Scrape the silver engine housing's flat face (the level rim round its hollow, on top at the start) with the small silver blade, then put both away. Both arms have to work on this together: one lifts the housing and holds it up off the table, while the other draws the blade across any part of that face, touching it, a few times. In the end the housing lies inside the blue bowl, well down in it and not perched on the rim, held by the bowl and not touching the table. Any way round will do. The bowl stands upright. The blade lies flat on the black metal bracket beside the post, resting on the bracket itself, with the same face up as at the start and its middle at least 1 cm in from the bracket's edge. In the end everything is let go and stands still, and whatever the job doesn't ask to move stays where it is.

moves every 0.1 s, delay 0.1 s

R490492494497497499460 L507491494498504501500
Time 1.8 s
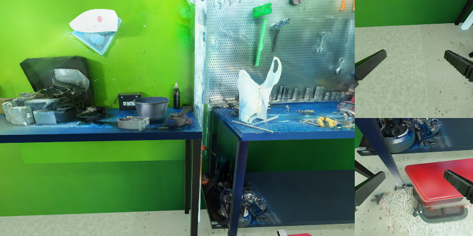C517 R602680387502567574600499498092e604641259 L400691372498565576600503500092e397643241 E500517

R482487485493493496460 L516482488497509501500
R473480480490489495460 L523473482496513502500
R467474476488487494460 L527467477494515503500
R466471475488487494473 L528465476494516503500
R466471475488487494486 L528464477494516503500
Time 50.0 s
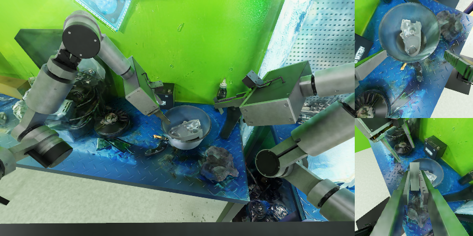C545 R528571335438562548563503578013e559589302 L492597354544588516530502405091e417578315 E500546

R506520534482515504490e504504500
R509529542479519503490e504505500
R514541546477522501490e505506499
R519553546476524499490e506507499
R523562543477525496490e506507499
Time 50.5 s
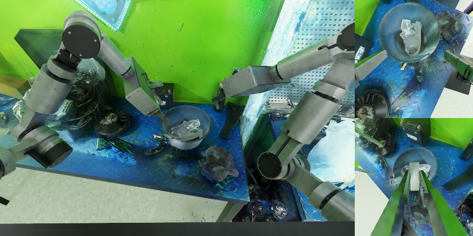C545 R532587357450577541584530546013e561591302 L491597354544588516530502405091e417578315 E500546

R528568536479525492490e506507499
R531571527481523490490e506507499
R531569518483520489490e506506499
R530562511486516489490e506505499
R526551506490512490490e505505499
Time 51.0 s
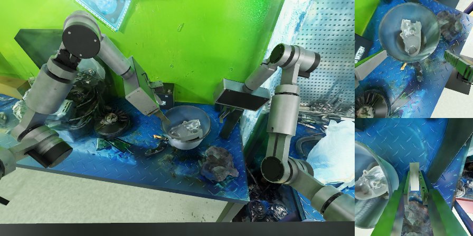C545 R547624373480595525597522495012e564595301 L491597354544588516530502405091e417578315 E500546

R520538502493509491490e503503499
R512522500496505495490e502502500
R505507500e501500500
hold
hold
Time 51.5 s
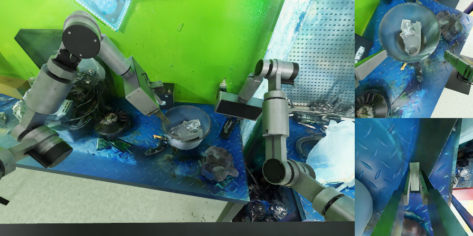C545 R555638374492598517598511482012e565597301 L491597354544588516530502405091e417578315 E500546

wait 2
R500502500
R500504499
R501504499
R501504499
R500504500
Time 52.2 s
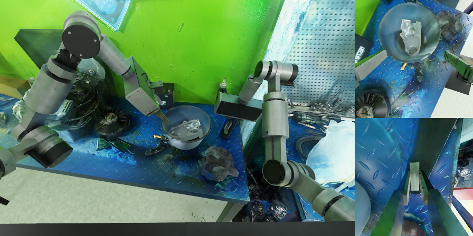C545 R555640374492598517598511482013e565597301 L491597354544588516530502405091e417578315 E500546

R501504500
R501503499
R500504499
R500504500
R500503500
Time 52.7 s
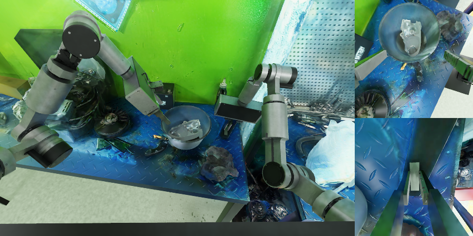C545 R555641374492598517598511482013e565598300 L491597354544588516530502405091e417578315 E500546

R500503500
R500503500
R500500500
R500500500
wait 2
R500500500500500500516
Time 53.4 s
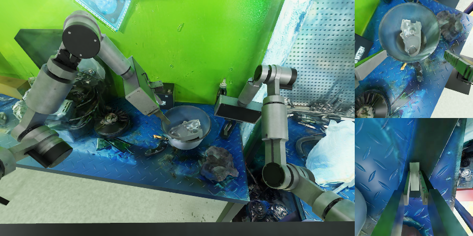C545 R555642374492598518598511482012e565599300 L491597354544588516530502405091e417578315 E500546

R500500500500500500516
R500501500500500500510
hold
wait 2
R500488498
R499476496
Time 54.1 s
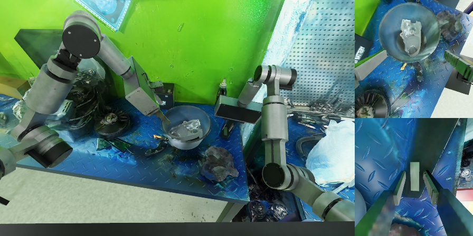C545 R555642373492598517598511482027e565598300 L491597354544588516530502405091e417578315 E500546

R498467488
R498461481
R496463475
R496465471
R496471471
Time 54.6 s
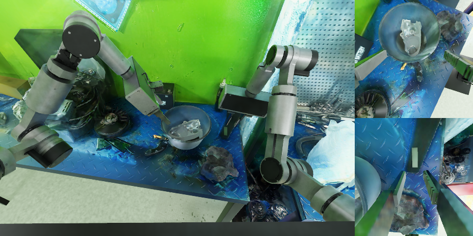C545 R555623364492598517598511481027e563595301 L491597354544588516530502405091e417578315 E500546

R496475473
R497487485
R499497497
hold
hold
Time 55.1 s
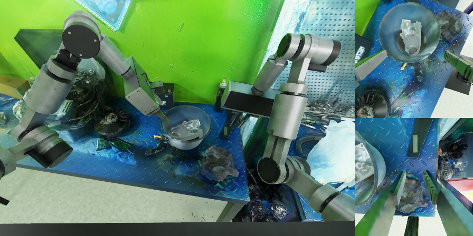C545 R554615355492598518598511482027e561594301 L491597354544588516530502405091e417578315 E500546

hold
hold
hold
hold
hold
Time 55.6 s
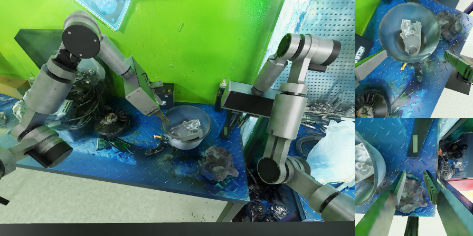C545 R554615355492598518598511482027e561594301 L491597354544588516530502405091e417578315 E500546

hold
hold
hold
hold
hold
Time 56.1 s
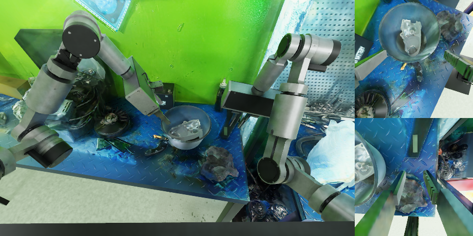C545 R554615355492598518598511482027e561594301 L491597354544588516530502405091e417578315 E500546

done
